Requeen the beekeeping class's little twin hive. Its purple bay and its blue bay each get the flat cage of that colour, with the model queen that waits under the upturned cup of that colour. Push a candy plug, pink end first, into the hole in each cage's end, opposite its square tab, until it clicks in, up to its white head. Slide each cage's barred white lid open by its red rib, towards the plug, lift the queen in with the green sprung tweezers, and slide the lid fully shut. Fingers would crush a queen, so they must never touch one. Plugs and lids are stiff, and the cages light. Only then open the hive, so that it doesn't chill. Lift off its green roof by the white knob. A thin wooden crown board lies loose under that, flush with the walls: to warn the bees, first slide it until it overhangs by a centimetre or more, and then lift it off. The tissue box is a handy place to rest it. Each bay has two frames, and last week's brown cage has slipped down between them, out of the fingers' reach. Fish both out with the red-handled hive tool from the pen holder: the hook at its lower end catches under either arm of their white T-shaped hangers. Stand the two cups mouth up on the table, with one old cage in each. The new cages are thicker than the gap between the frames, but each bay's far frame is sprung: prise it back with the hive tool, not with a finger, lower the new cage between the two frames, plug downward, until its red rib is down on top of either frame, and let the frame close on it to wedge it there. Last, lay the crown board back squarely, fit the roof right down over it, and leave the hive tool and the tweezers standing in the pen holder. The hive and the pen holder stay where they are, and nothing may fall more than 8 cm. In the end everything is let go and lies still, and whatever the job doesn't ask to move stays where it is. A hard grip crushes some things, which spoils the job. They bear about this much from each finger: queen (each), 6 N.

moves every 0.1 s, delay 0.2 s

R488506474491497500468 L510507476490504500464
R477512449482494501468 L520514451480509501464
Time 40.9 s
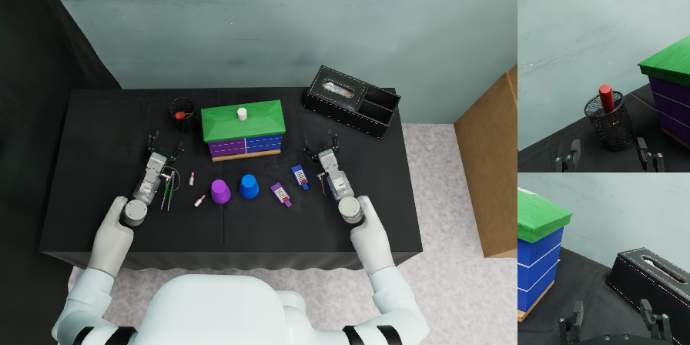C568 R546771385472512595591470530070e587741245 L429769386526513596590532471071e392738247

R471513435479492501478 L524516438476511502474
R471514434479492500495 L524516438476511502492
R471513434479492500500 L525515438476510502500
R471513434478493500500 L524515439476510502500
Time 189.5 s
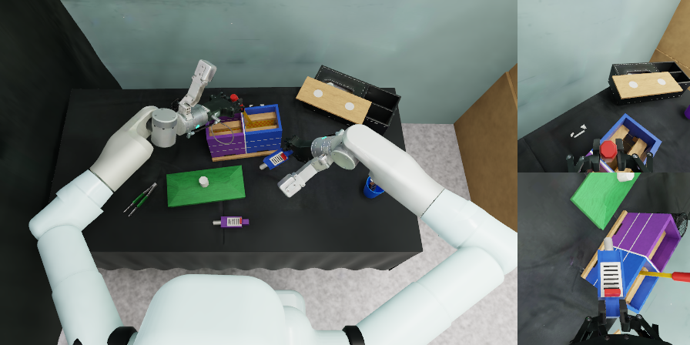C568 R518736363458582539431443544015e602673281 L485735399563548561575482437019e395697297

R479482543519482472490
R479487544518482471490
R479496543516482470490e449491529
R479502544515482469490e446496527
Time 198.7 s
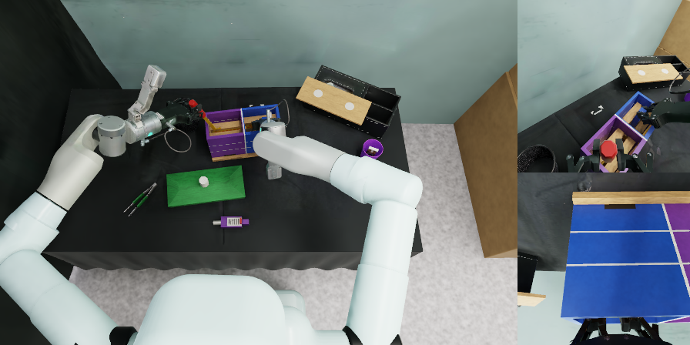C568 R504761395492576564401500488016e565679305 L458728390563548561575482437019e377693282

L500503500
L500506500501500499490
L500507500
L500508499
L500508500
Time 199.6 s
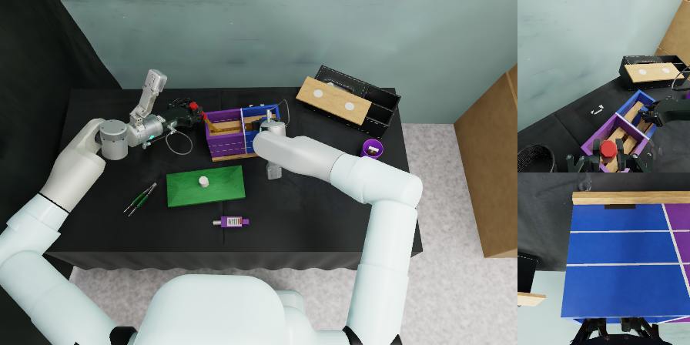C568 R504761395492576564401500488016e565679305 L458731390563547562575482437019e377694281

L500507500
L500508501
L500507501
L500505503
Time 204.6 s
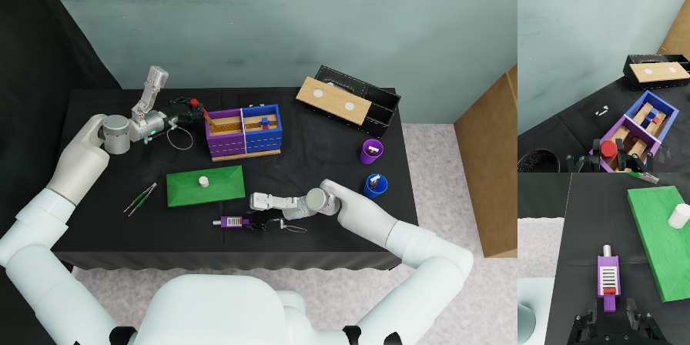C568 R491784322424564501500500600037e599710276 L457735395563547561575482437019e381695285

R496508500
R492516500
R491520498
R493520498
R496517499
R499514499
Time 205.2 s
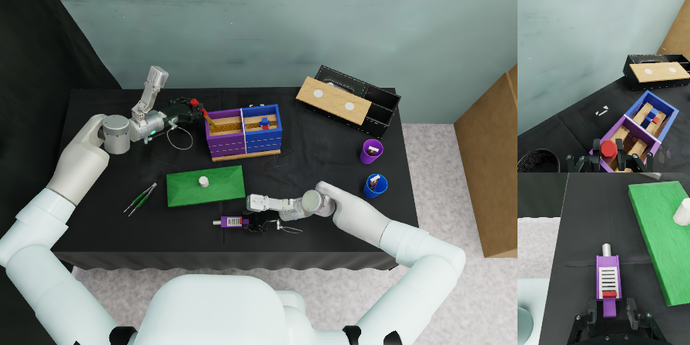C568 R488790322423564501500499600037e597713277 L457735395563547561575482437019e381695285

R500508499
R500504499
R500501499501499500462
R500501499501499500462
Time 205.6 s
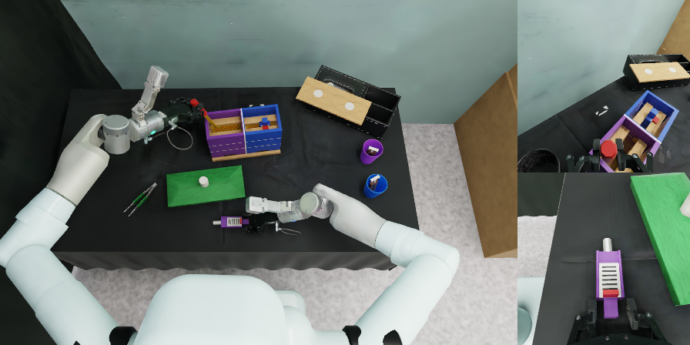C568 R488793322423564501501500600037e595715278 L457735395563547561575482437019e381695285

R500501499500500500475
R500501500500500500485
R500500500500500500485
R500500500500500500485
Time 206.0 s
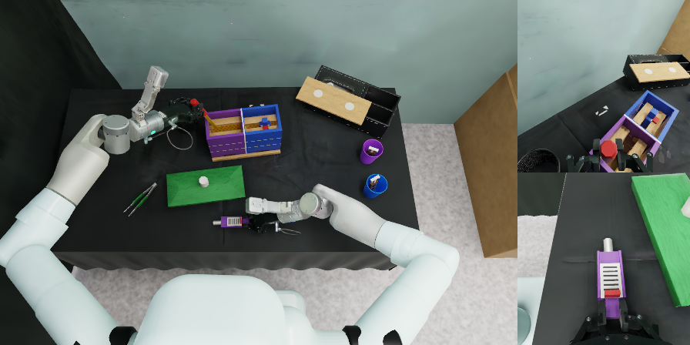C568 R488793322423564501500499600015e596713278 L457735395563547561575482437019e381695285

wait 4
R500476502502499499490
R499452505504498498490
R495434521515493496490
R493433533525490493490
R492433539530488490490
R491434539530486488490
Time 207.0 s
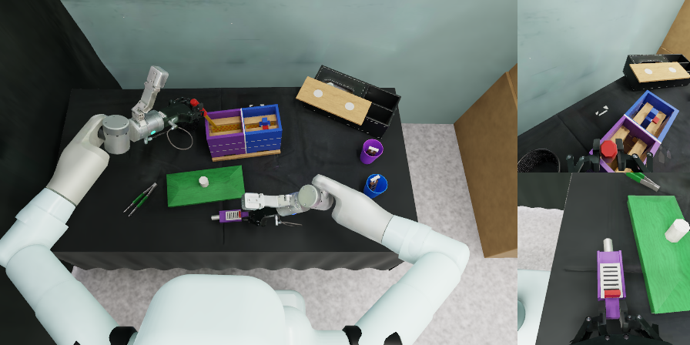C568 R487774328429570506491482598015e598706281 L457735395563547561575482437019e381695285

R489437542530484486490
R489441544531483484490
R490449544530483482490e476468526
R490453543529482480490e472467524
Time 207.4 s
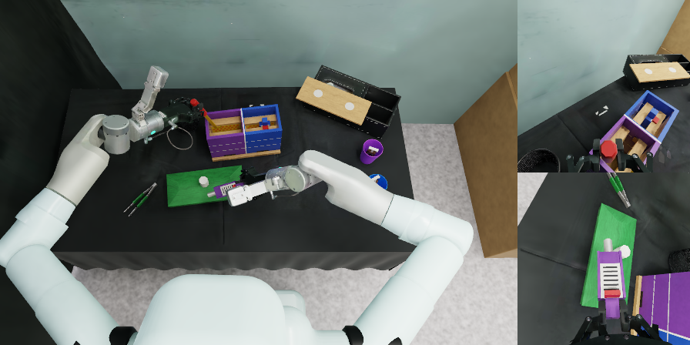C568 R485752344441578523464449578015e593693289 L457735396563547561575482437019e381695285

R489458543526482479490
R489461543525482478490
R490467544523482476490
R491471543522482474490
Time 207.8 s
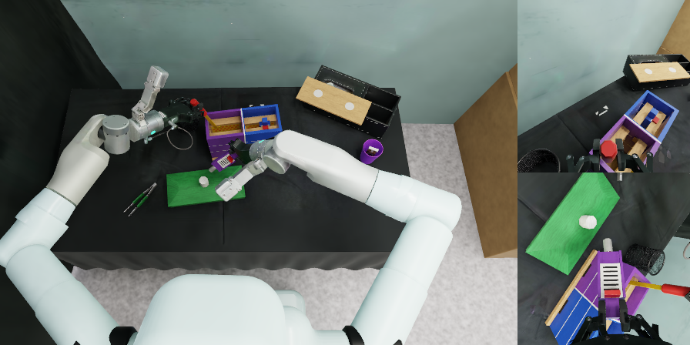C568 R482737361458581540431442543015e581680298 L457735396563547561575482437019e381695285

R491478543520482472490
R491484542519482472490
R491493542517482471490
R491500542515483470490
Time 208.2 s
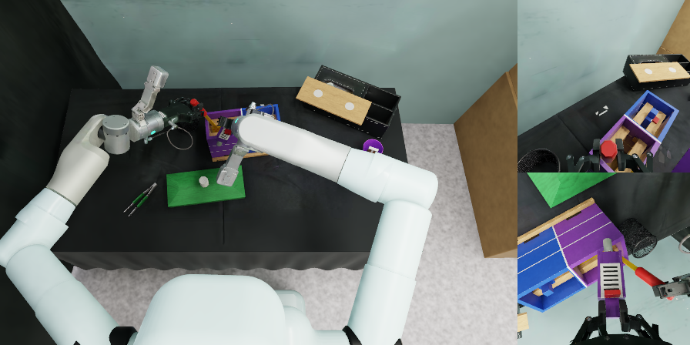C568 R479729378477580555406468507015e564669304 L457735396563547561575482437019e381695285

R492509530510489479490
R495517519506494489490
R498523510502498495490
R499525505e495519504
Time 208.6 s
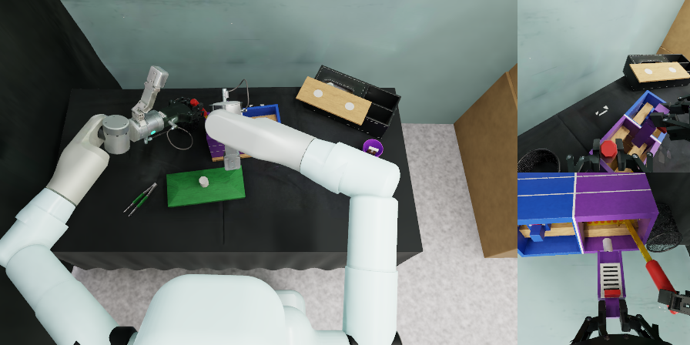C568 R476731391490576564401498487015e549667306 L457735396563547561575482437019e381695285

R498514502e499515503
R499506499
hold
R500498501
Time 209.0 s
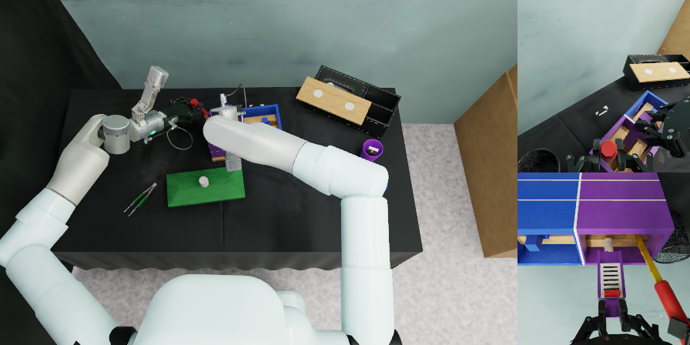C568 R476738392492576564401500487015e547671307 L457735396563547561575482437019e381695285

R499498500
R499498500
hold
hold
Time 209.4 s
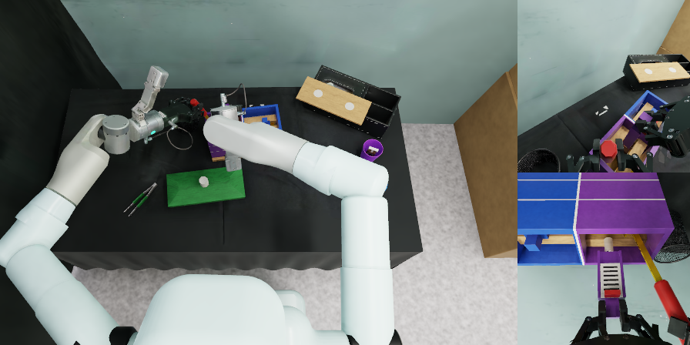C568 R476738392492576564401500487015e547671307 L457735396563547561575482437019e381695285

hold
R500502499
R501505498501499501490
R501507498
R502509499
R501509499
R501508500
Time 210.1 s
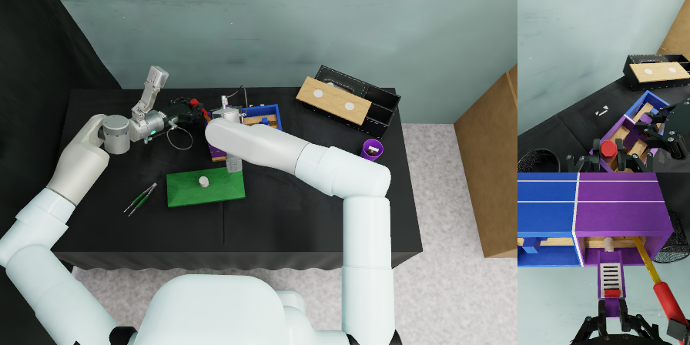C568 R476739392490576565401499486015e548672307 L457735396563547561575482437019e381695285

R501508500
R501509500e501511501
R501508500e501511501
R500509499
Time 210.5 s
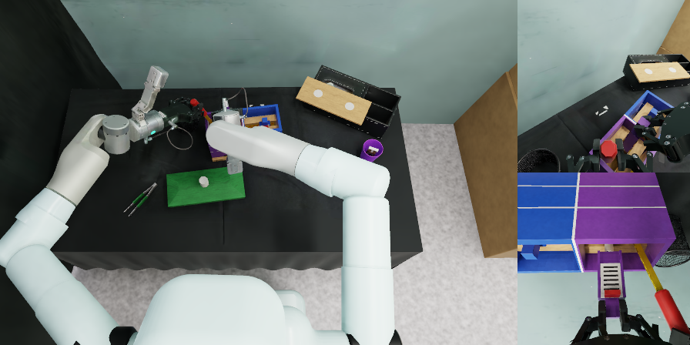C568 R476742392490575565401500486015e548674307 L457735396563547561575482437019e381695285

R500508500
R500507500
R500508500
R500509500
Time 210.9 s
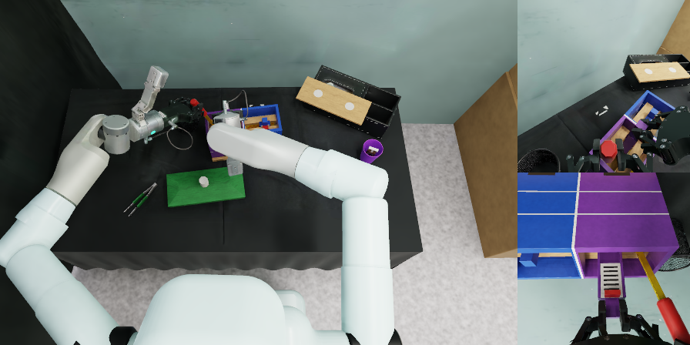C568 R476745392490576565401499486015e549676308 L457735396563547561575482437019e381695285

R500508500
R500508500
R500508500e501511500
R501508500e501511500
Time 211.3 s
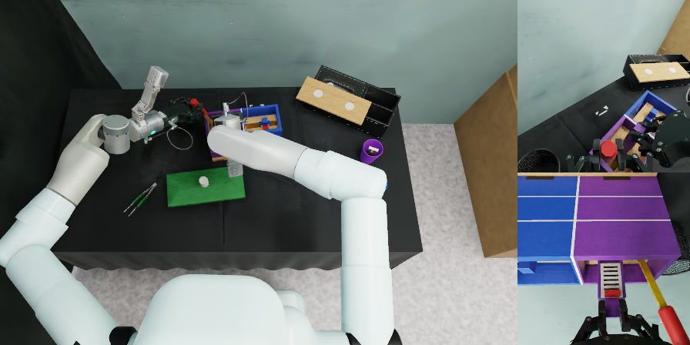C568 R476747392490576565401499486015e548678308 L457735396563547561575482437019e381695285

R500509499
R501509500
R500508500
R500508500
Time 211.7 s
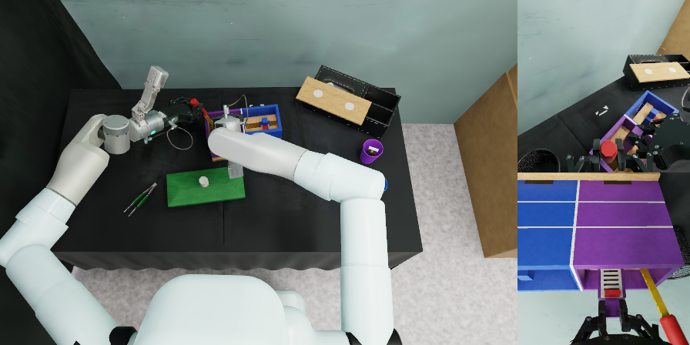C568 R476750392490576565401499486015e548681308 L457735396563547561575482437019e381695285

R500508500
R500508500
R500508500
R500509500
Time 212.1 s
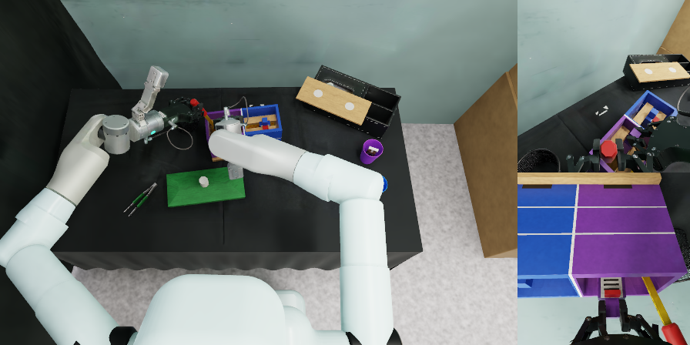C568 R476752392490576565401499486015e548682308 L457735396563547561575482437019e381695285

R500508500e501510500
R500508499e501511500
R500509498
R501508499
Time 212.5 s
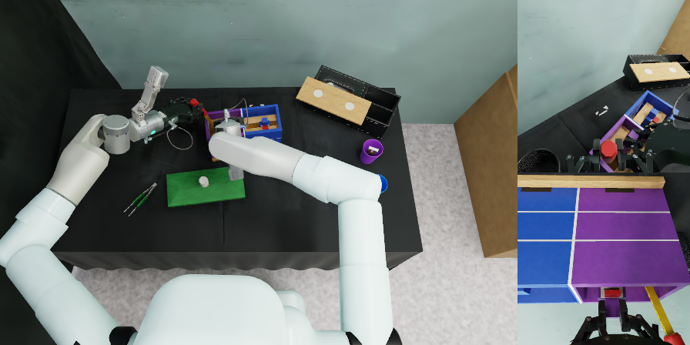C568 R476755392490575565401499486015e548684308 L457735396563547561575482437019e381695285

R501508500
R501508500
R501508499
R500508499
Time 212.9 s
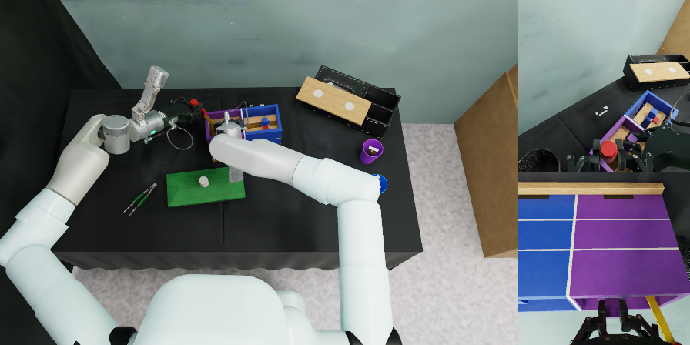C568 R476758391490576565401499486015e548686308 L457735396563547561575482437019e381695285

R500509499
R500508499
R500508499
R500509499e500511499
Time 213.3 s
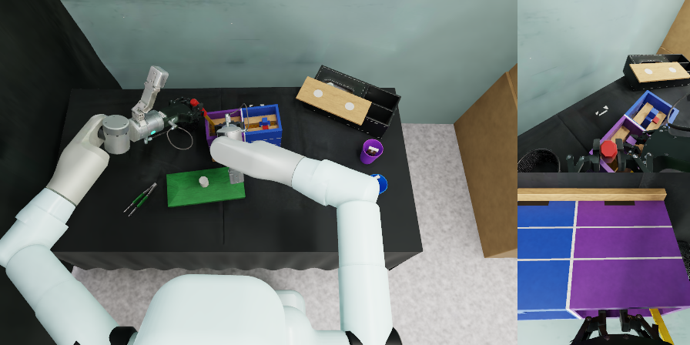C568 R476760391490576565401499486015e548688308 L457735396563547561575482437019e381695285

R500509499e500511499
R500506498
R500500500
hold
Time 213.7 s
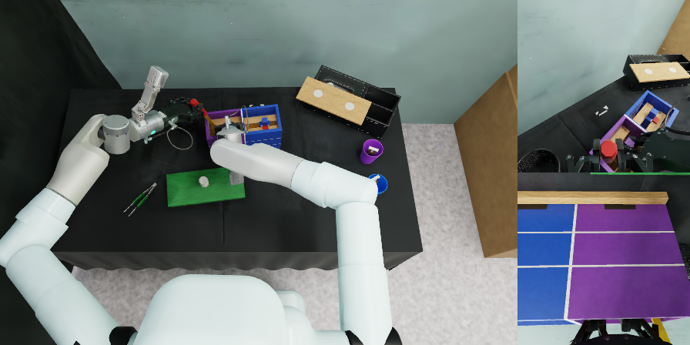C568 R476762392490575565401499486015e548690307 L457735396563547561575482437019e381695285

hold
hold
hold
L500500497
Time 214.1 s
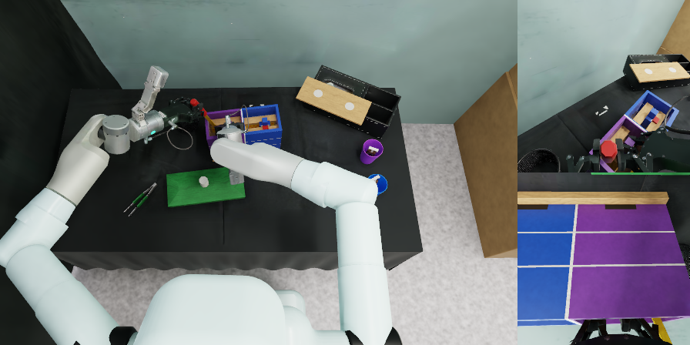C568 R476762392490575565401499487015e548690307 L457735396563547561575482437019e380695285

L501500494
L501499492
L501499492
L501499492
L502500491
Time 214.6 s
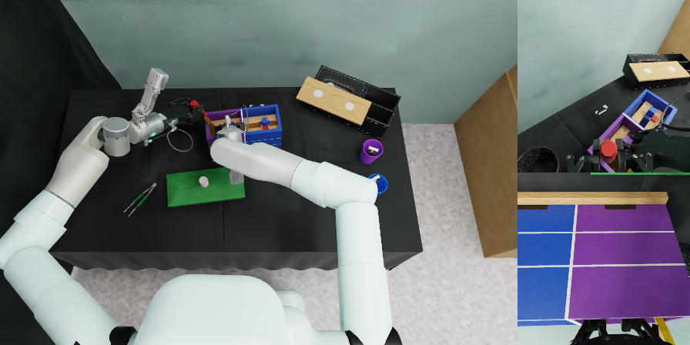C568 R476762392490576565401499487015e547690307 L457734394563547562576482437019e379695283

L502500494
L502500496
L502500497
L502501498
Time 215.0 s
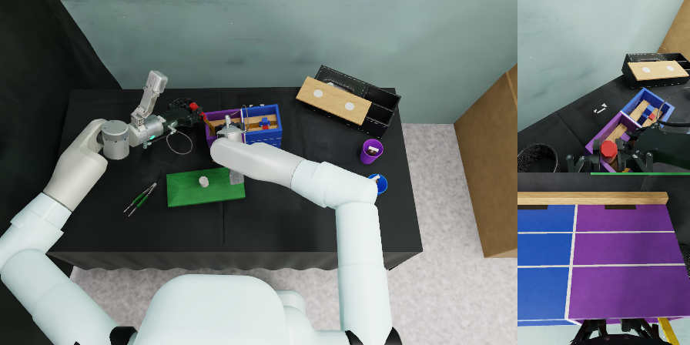C568 R476762392490576565401499487015e547690307 L457734392563547562576482437019e378695282

L502501498
L502501498
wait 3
L500487500
L500475500
L496454505501498500490
L492443508500497501490
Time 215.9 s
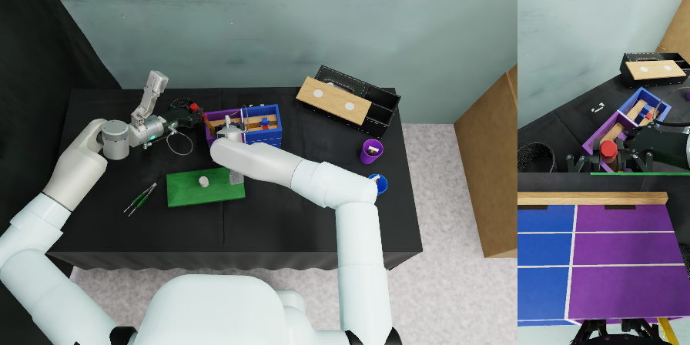C568 R476762392490576565401499487015e547690307 L458730391563548561575481437019e378693282

L481440519495486503490
L471444529489476505490
L471465532488473505490
L472482534490472505490
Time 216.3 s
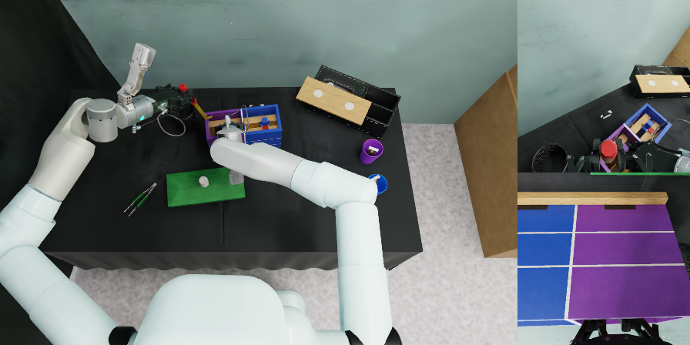C568 R476762392490576565401499487015e547690307 L449711397548557567587479455019e381688287

L470512532490470505490
L471526532491469504490
L474547527493472504490
L477560524494476504490
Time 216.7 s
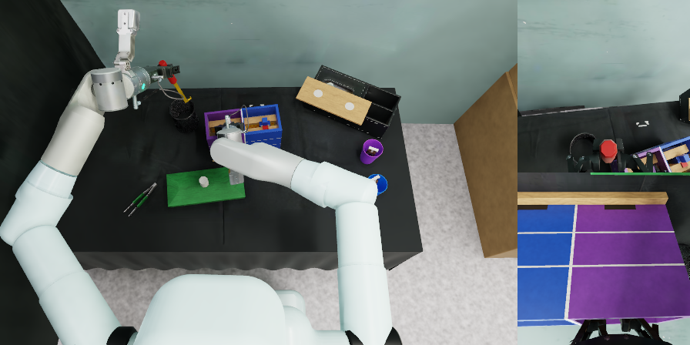C568 R476762392490576565401499487015e547690307 L436712411513569572598482500019e391686296

L484555515495485502490
L490539508496492500490e516516506
L493527505497496497490
L496527503497499495490
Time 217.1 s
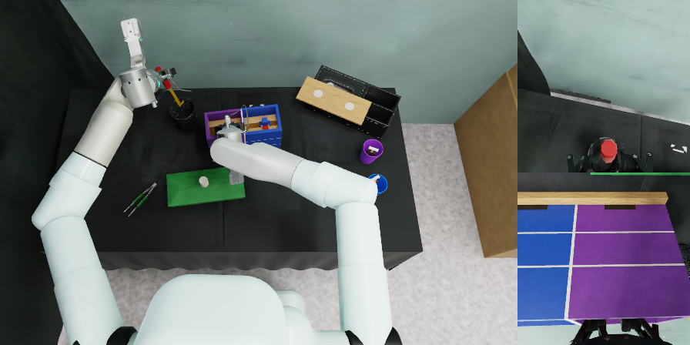C568 R476762392490576565401499487015e547690307 L429731418494573568596485524019e401690302

L495529503496500495490
L493532503496499494490
L495531503496499494490
L495529502496500495490
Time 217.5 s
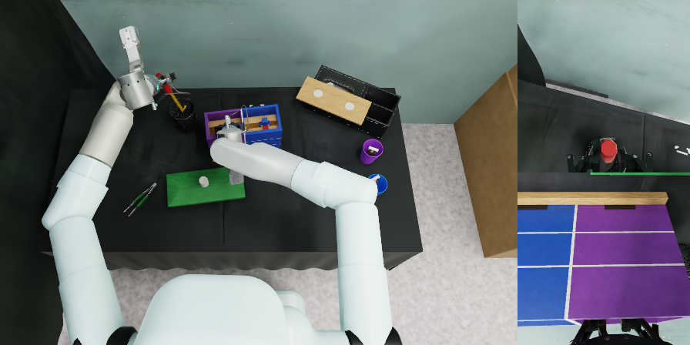C568 R476762392490576565401499487015e547690307 L428741420500576565594478526019e404694303

L497525502496500495490
L497522502496500496490
L497521502497500496490
L498520502497500496490
